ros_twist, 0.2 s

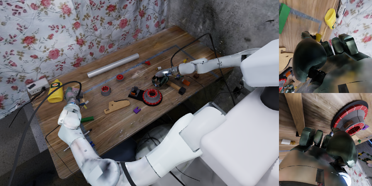R 485 -60 38, -9 69 -72, -99 -1 11, 0, tips 46 -151 236, 44 -158 234, 37 -138 147, 59 -137 142, 72 -143 123. L 620 452 152, 43 22 -88, 85 -43 31, 69, tips -40 134 233, -40 218 231, -9 153 138, 12 156 132, 27 165 118. Camera -57 482 1002, 47 -35 -81, -59 -80 0

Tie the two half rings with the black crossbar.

right_twist: {linear: {x: 0.000, y: 0.000, z: 0.000}, angular: {x: 0.00, y: 0.00, z: 0.00}}
right_gripper: {position: 0.000}
right_thumb: {thumb_x: 0.000, thumb_y: 0.000, thumb_z: 0.000}
right_index: {index_x: 0.000, index_y: 0.000, index_z: 0.000}
right_middle: {middle_x: 0.000, middle_y: 0.000, middle_z: 0.000}
right_ring: {ring_x: 0.000, ring_y: 0.000, ring_z: 0.000}
right_little: {little_x: 0.000, little_y: 0.000, little_z: 0.000}
left_twist: {linear: {x: 0.013, y: -0.183, z: 0.024}, angular: {x: -0.84, y: -0.01, z: 0.17}}
left_gripper: {position: 0.026}
left_thumb: {thumb_x: 0.000, thumb_y: 0.000, thumb_z: 0.000}
left_index: {index_x: 0.000, index_y: 0.000, index_z: 0.000}
left_middle: {middle_x: 0.000, middle_y: 0.000, middle_z: 0.000}
left_ring: {ring_x: 0.000, ring_y: 0.000, ring_z: 0.000}
left_little: {little_x: 0.000, little_y: 0.000, little_z: 0.000}
